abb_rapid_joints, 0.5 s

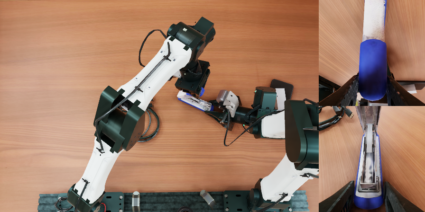R joints -4 109 26 29 -57 -47, 304 -132 14, 39 81 -44, 89 -45 -3, 34. L joints -38 135 127 -81 22 -100, 329 -83 113, -21 -30 -93, 88 -48 -5, 31. Camera 20 24 888, 32 2 -95, -1 -100 -2
T_ROB_R: MoveAbsJ [-3.9,109.4,26.2,29.1,-56.5,-46.8], vmax, fine, tool0;
T_ROB_R: g_MoveTo 34.1;
T_ROB_L: MoveAbsJ [-38.2,135.1,126.8,-80.5,21.7,-99.7], vmax, fine, tool0;
T_ROB_L: g_MoveTo 30.7;

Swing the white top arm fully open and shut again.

T_ROB_R: MoveAbsJ [-4.2,109.1,26.3,28.5,-55.1,-47.7], vmax, fine, tool0;
T_ROB_R: g_MoveTo 0.0;
T_ROB_L: MoveAbsJ [-30.9,132.9,126.8,-83.7,12.9,-92.8], vmax, fine, tool0;
T_ROB_L: g_MoveTo 25.6;
